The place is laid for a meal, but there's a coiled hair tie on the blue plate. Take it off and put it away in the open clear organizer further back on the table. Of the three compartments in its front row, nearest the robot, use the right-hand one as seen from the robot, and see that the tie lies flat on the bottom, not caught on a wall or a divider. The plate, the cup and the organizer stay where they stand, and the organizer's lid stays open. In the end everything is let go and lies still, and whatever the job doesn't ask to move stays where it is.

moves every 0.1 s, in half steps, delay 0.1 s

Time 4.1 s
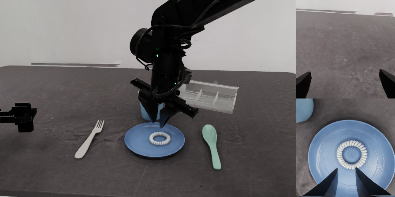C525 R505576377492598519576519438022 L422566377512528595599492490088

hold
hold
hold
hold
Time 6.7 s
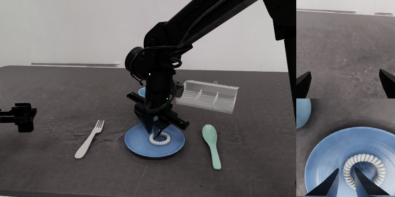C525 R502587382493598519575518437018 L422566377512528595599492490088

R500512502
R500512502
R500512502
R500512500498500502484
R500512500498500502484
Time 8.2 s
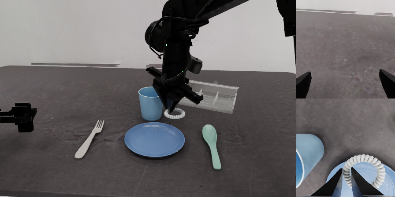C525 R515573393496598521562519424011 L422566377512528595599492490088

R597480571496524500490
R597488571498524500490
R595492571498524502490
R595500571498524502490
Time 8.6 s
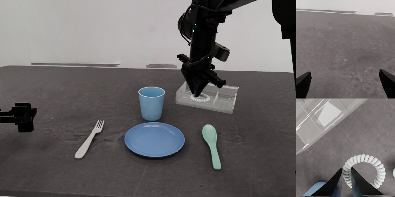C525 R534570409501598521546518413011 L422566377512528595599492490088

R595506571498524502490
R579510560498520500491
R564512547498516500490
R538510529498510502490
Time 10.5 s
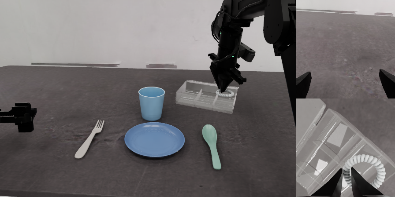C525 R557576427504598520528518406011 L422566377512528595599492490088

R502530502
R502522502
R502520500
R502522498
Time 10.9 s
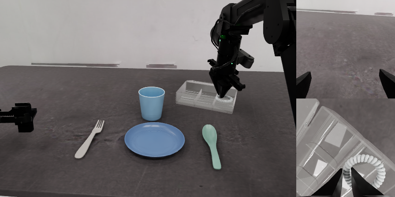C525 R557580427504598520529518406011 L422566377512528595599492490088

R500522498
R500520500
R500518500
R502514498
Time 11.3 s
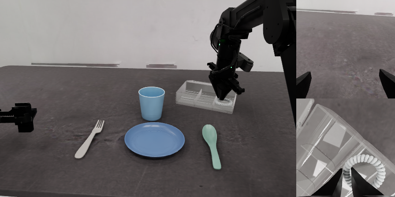C525 R557583427504598520529518406011 L422566377512528595599492490088

R502510498
R502508498
R502506500
R502506500
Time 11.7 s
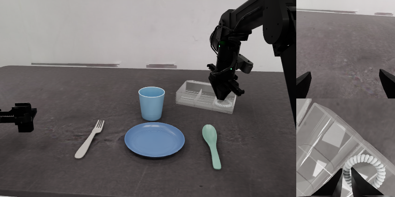C525 R556584427504598520529518406011 L422566377512528595599492490088

R502506498
R502504498
hold
hold
hold
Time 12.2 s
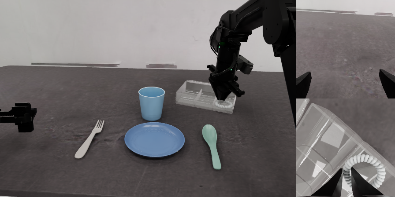C525 R557585427504598520529518406010 L422566377512528595599492490088

R500504500
R500508500
R500506500500500500514
hold
R500498498
R500498500500500500492
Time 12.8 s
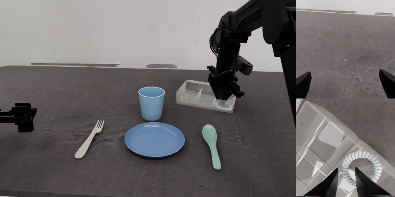C525 R557585427505598520529518406022 L422566377512528595599492490088

R500478498500500500491
R500456498500500500494
R498426496
R495406492
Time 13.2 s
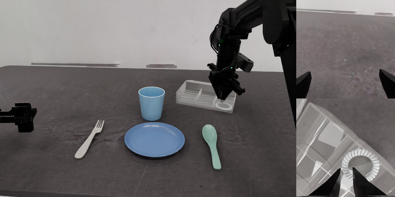C525 R557581427505598519529517406014 L422566377512528595599492490088

R494410478500500500540
R494422468498502500540
R496446470498502500540
R496464476498502500540
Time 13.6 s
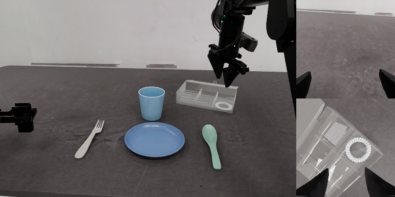C525 R556566424505598520529518406053 L422566377512528595599492490088

R499480486500502500528
R500490494500502500513
R500494498
R500496498
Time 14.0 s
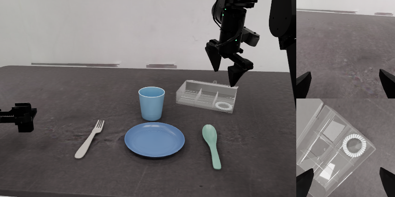C525 R555563422505598520529517406087 L422566377512528595599492490088

R500496498
R500496498
R500496498
R500496498
hold
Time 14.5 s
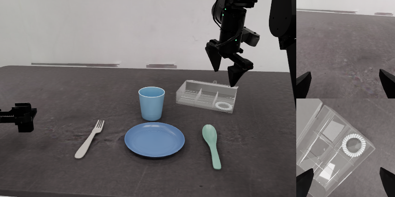C525 R555563422505598520529517406087 L422566377512528595599492490088

hold
hold
hold
hold
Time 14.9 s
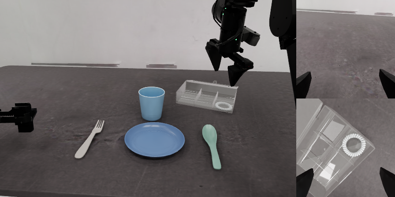C525 R555562421505598520529518406087 L422566377512528595599492490088

hold
hold
hold
hold
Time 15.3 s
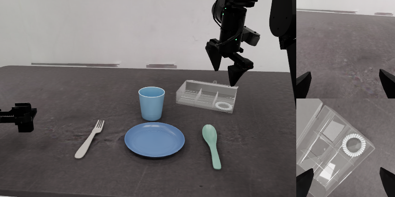C525 R555562421505598520529518406087 L422566377512528595599492490088

hold
hold
hold
hold
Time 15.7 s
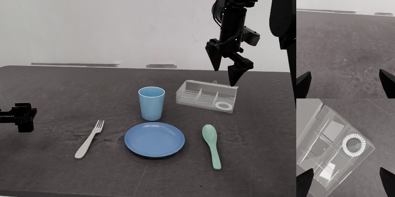C525 R555562421505598520529518406087 L422566377512528595599492490088

hold
hold
hold
hold
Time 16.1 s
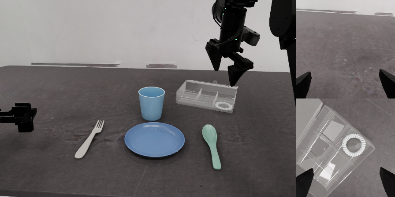C525 R555562421505598520529518406087 L422566377512528595599492490088

done
